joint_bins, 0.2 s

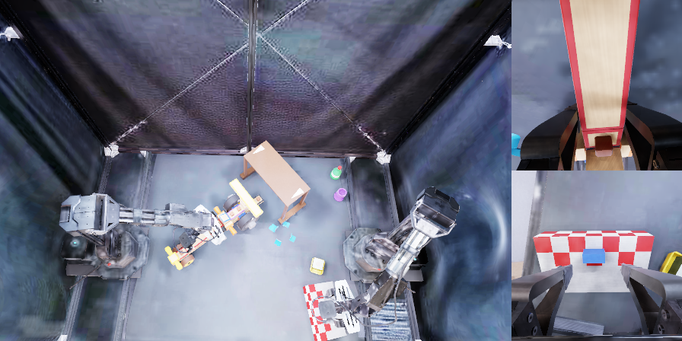R joints 57 -19 51 -21 45 61, -191 -281 82, -6 35 -93, 98 17 0, 58. L joints 9 2 34 11 41 142, 88 109 58, 16 -21 -96, 78 62 0, 31. Camera -228 6 1245, 42 -3 -91, 1 -100 3

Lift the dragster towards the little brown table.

128 128 128 128 128 128 245 128 128 128 128 128 128 241
